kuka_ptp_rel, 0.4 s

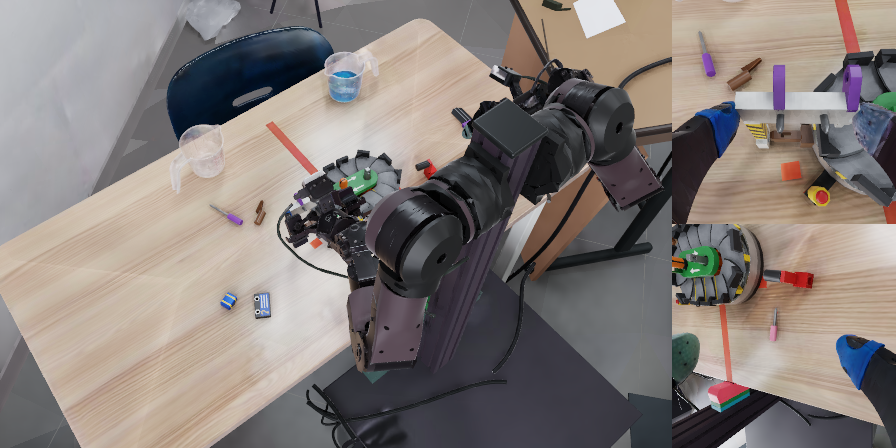R joints -21 30 35 103 75 10 -71, 222 -242 156, 44 50 -75, -4 -82 -57, 93. L joints 4 -16 28 94 -14 22 16, 317 109 102, 86 -5 -51, -6 -100 0, 76. Camera -261 462 1105, 43 -31 -85, -59 -81 0

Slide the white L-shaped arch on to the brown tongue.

R: GRIP(92.8)
L: PTP_REL {A1 -0.10, A2 0.46, A3 0.41, A4 -0.08, A5 0.46, A6 0.42, A7 0.12}
L: GRIP(34.4)
